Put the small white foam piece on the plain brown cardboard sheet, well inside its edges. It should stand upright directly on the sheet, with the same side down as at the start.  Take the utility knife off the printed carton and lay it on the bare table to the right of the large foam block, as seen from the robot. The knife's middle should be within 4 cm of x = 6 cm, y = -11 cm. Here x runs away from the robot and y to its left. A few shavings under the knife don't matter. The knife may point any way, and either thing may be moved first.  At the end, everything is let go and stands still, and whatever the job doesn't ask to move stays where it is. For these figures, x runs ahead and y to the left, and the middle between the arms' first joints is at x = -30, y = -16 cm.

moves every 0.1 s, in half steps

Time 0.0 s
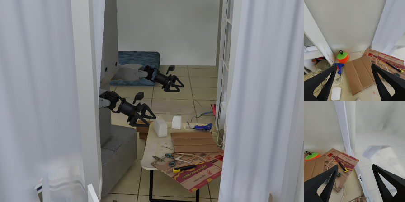C521 R498664623588536470467502405089e350652682 L539662739589535469467500406089e387652786

R503504501e502502499
R512510500499496503500e510506497 L504496502
R524522505499492505500e521510492 L504496502
R537530511497488506500e531516486 L504496502
R549540518495484507500e543518482
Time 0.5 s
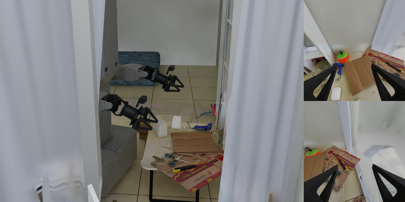C521 R501668624588539474472500404089e353653681 L539662739589535469467500406089e387652786

R559552526497478511500e551522480
R563560526498476513500e560522477
R566562527497476515500e567524473
R568566530496474516500e571522471
R568568530497472518500e574520469
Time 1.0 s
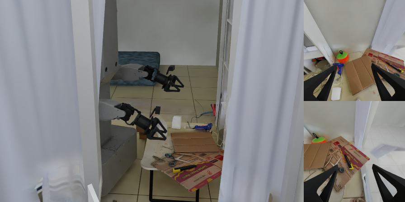C521 R516687633585552494496495400089e367658675 L539662739589535469467500406089e387652786

R566568527498472520500e578518467
R563566521496474521500e580516467
R559564522496474521500e580512467
R553560520497474523500e579508468
R547556514497476523500e576506468
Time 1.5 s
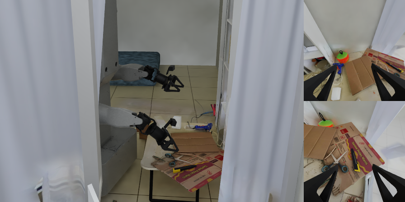C521 R527706640572568513522495402089e385661667 L539662739589535469467500406089e387652786

R543548507498480520500e573502470
R537540504498482520500e567500473
R530534504498484520500e559498475
R526526501497486515500e553498479
R522518499498490513500e543496482
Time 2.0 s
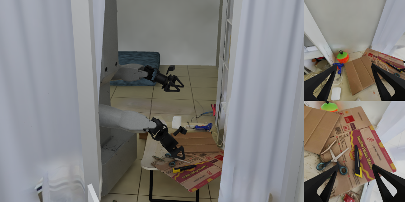C521 R533717642557579521536499407089e398661662 L539662739589535469467500406089e387652786

R517512497499494510500e533496485
R512504497500496504500e521498492
R509498499e510498497
R506496499
R505496497
R504496500
R504496500
R504496500
R504496500
R504496500
R504496500
R504496500
R504496500
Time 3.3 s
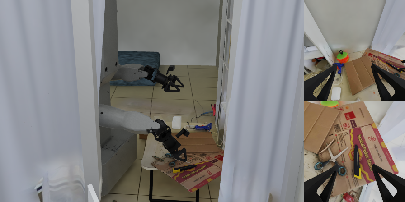C521 R534718641553581523538501408089e402661660 L539662739589535469467500406089e387652787

R503498501
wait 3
L499510503501500502500e502500503
L499534510501498509500e506500515
L500564523504498519500e515500533
L500598539506498527500e525500551
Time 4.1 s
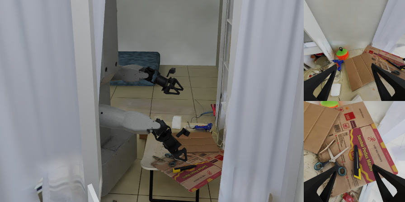C521 R535718641554581523538501408089e402661660 L538670741586542470468498405089e388651790

L499616554509496532500e530498564
L496624569511494535500e535494568
L493624580512492537500e538492570
L493616587513492534500e538490570
L491602588514494531500e538488566
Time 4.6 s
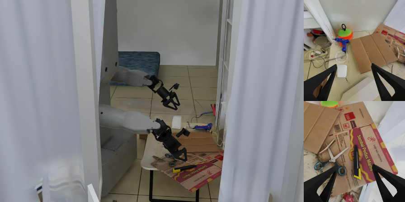C521 R535718641554581523538501408089e402661660 L535700757570568479475496403089e395650805

L492582583513494527500e535488556
L493560568512494521500e527490542
L498534540507496512500e519494526
L501514518e509498511
L502502503
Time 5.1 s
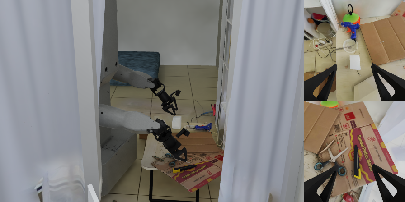C521 R535718641554581523538501408089e402661660 L533711769561578486478500402089e400648813

hold
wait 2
R509518499496498505495 L507514496500498504495
R518538499494498510495 L512528493502496511495
R522548499494498513492 L517538493503494512492
R526544497494498510492 L514542492502494511492e537514488
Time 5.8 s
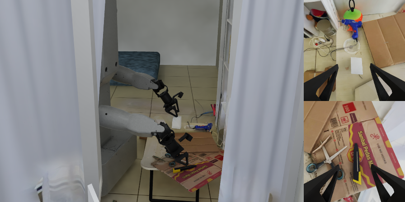C521 R537726641548585521540500408080e407660659 L536716769557582489481500402080e404651810

R522538499495498507492 L510540490501496509492e534508499
R517536506497498506492 L510534497501498509492
R513528506499498503492 L513524506502498503492
R510522506500500500492 L513516506502498499492
R506510503500500500492 L505510501502500499492e512496514
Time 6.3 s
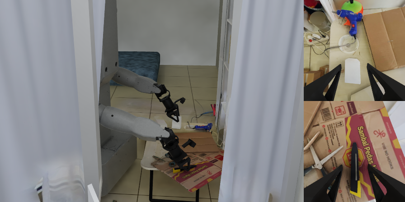C521 R539734641545587520541500409064e413659658 L537723767553584490483499401064e409652809

R505502504500500500492 L501506502500500500492e509496516
R504498500500500500492 L503500501500500500492
R503498501500500500492 L502500503500500500492
R503498501500500500492 L501500502500500500492
R503498501500500500492 L500500500500500500492
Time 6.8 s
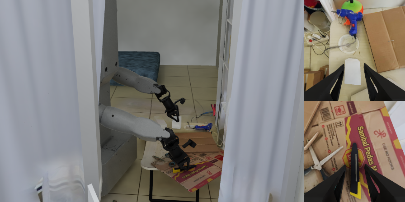C521 R540734641544587520541500409047e414659658 L537723767553584490483499401048e410652810

R503498501500500500492 L500502500500500500492
R501498502500500500492 L500502500500500500492
R501498502500500500492 L498500501500500500492
R501498502500500500492 L500500500500500500492
R501500502500500500492 L500500500500500500492
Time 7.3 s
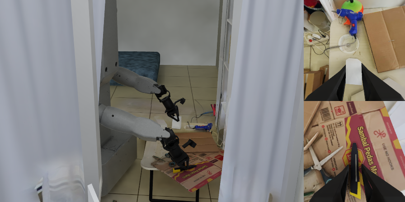C521 R540734641545587520541500409031e414659658 L537723767553584490483499401033e410652810

R501500502500500500492 L500502500500500500492
R501500502500500500492 L500500500500500500492
R501498502500500500492 L500500500500500500492
R501498502500500500492 L500500500500500500492
R501500502500500500492 L500500500500500500492
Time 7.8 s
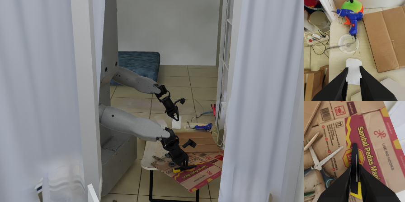C521 R540734641545587520541500409020e414659658 L537723767553584490483499401023e410652810

R501500502500500500495 L500500500500500500495
R501498502500500500495 L500500500500500500495
R501486502500500500506 L501486497500500500506
R499472503 L501472495
R499456503502500492500 L505454493500500493500
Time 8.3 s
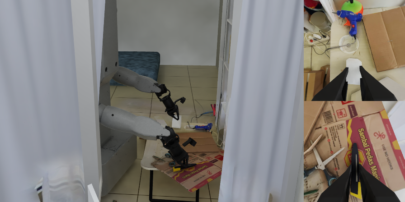C521 R540730642545587521541501409020e413659659 L538720767553584490483500401023e410652811

R500446504504500486500 L507442489498500485500e492486526
R493452500505500485500 L503450489496500486500e491484533
R489462497505502488500 L498460497497502488500
R490480487503502494500 L498478501500500493500
R495492487 L497494502
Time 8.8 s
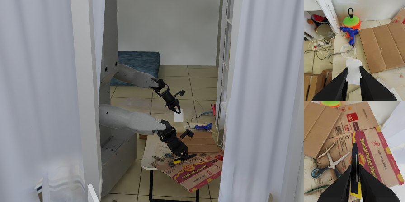C521 R540722645552582524542500409020e408660660 L540710765561578488483499401023e409650815

R499498487
R499498487
R499496487
R499496487
R499498487
R499500487
R499498487
R500498488
R501496490
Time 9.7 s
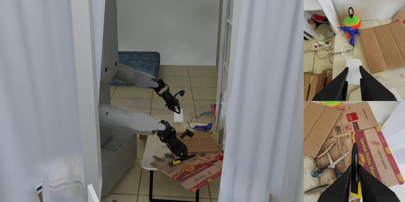C521 R539722645552582524541501409020e407660660 L539710765561578489483499401023e408650815

R501496490
R499498491
R499498491
R499498491
R499498491
R499498491
R499500494
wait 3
R489500518498496501500 L505500485
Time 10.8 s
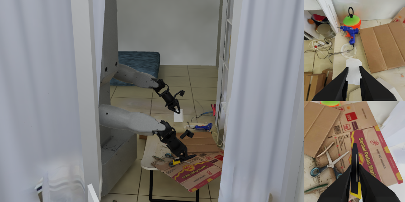C521 R539721644552582524541500409020e407660660 L539710765561578489483499401023e408650815

R479500535498492501500 L512500468
R463502563498484504500 L523500448501500502500
R449508587499478505500 L531496426499500503500e549522465
R442508603499476505500 L538494414498500504500e558526457
R437506603496476505500 L542494409
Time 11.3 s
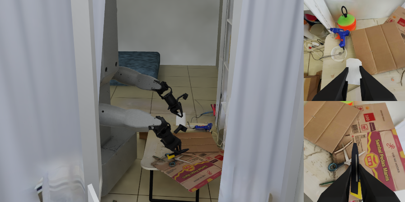C521 R531721660547583530554500416020e399661661 L543711750558581489483500402022e417654807

R435506604496474505500 L548494412499500503500
R434504605496474505500 L547494406
R435504600496474505500 L541494403498500504500e566518443
R437502599496476505500 L538494409499500503500e567512452
R443504593498476504500e465500520 L536496419499502503500
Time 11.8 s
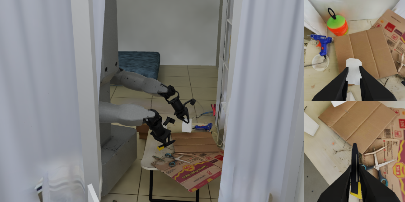C521 R517721681538585536569499428020e389661662 L550711729555583488482498402022e429659794

R447504588498478504500e469500522 L543494438501498502500
R453510583498482504500 L537504444
R457512585499482503500 L527512438499500503500e547502461
R469526562499484503500 L516526452e543498482
R477542541498484501500 L515532470
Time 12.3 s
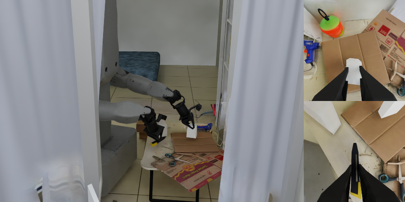C521 R506725699529587540580500441020e383661665 L556715715553584489482499402023e439660783

R489548525498490501500 L516532491500498500500
R495544515 L512532500
R500532512 L505526497
R501524513 L506518499e516496512
R503510512 L504510495e516496512
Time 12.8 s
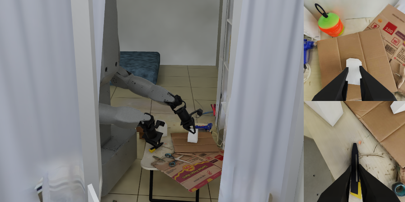C521 R504734700527587540582501443020e384661666 L557722714553584490483499401023e442660783

R503502510 L506502499
R503500510 L508498507
R502500508 L507496505
R502498508 L506498503
R501500506 L505498501
R501498506 L505498501
R501498506 L505498501
R501498506 L504498502
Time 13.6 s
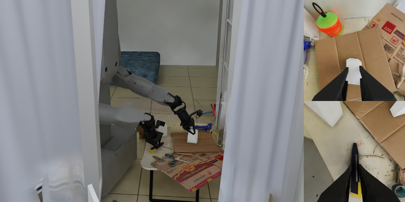C521 R505734701527587540582501443020e385661666 L558722714553584490483499401023e443660784

R501500506
R501500506
R501500506
R501498506
R501498506
R501498506
R499500505500500500525 L499500498500502500535
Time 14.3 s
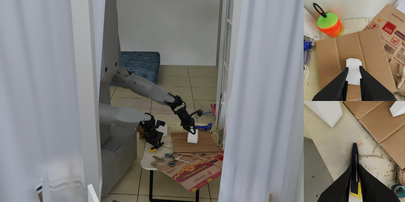C521 R505734701528587540582500443024e385661666 L558722715553584490483499401028e443660784

R499500505500500500525 L500500500500500500535
R499500505500500500517 L500500500500500500524
R498500504 L498500497500500500505
R498500504
R498502504
R498502504
R497480502503498498500 L496480498498502497500
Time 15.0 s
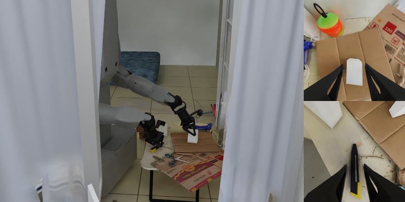C521 R505734701528587541582500443044e384661667 L558721715553584490483499401056e442660784

R495460499507498496500 L495460499498502492500
R490436494516498491500 L491434501497500483500
R485430486518500487500 L487428505497500479500
R480442477516502488500 L481438507498500480500
R479454480514500492500 L479452508497500483500
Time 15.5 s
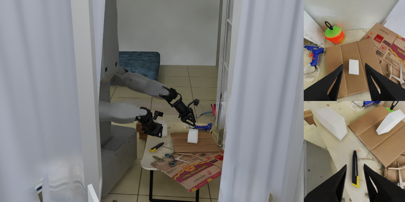C521 R504718702535578552583500444044e378661665 L557706715565575488483499401056e437659789

R484476488508498498500 L487474505499500491500
R491494489 L493494504
R495502491
R497502490
R497502490
R497504490
R495504491
R498502492
R498502492
R498502492
R499502491
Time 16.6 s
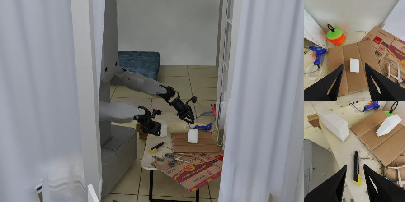C521 R503716701535576554583501444044e376660664 L555704716567573488483499401056e435659791

R499502494
hold
hold
hold
hold
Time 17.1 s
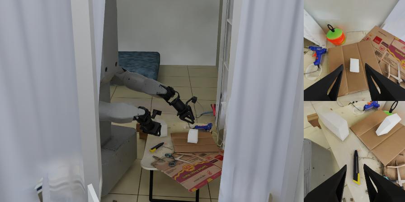C521 R503716700535576554583501444044e376660664 L555704716567573488483499401056e435659791

hold
hold
hold
hold
hold
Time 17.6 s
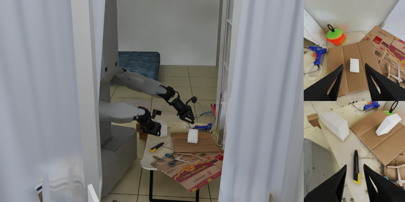C521 R503716700535576554583501444044e376660664 L555704716567573488483499401056e435659791

hold
hold
hold
hold
hold
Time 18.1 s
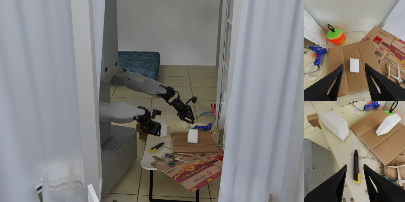C521 R503716700535576554583501444044e376660664 L555704716567573488483499401056e435659791

done
